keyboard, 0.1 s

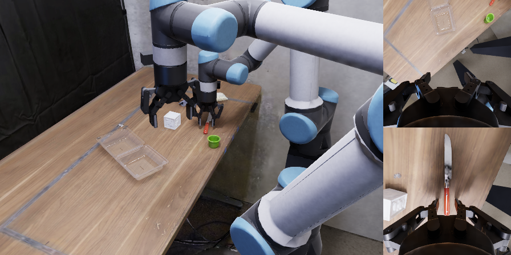R 61 699 1172, 0 100 0, 99 0 -16, 42. L -49 409 695, -1 100 1, 91 0 42, 85. Camera 733, 0 53 85, 100 0 0

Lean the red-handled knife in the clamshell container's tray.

R> f1
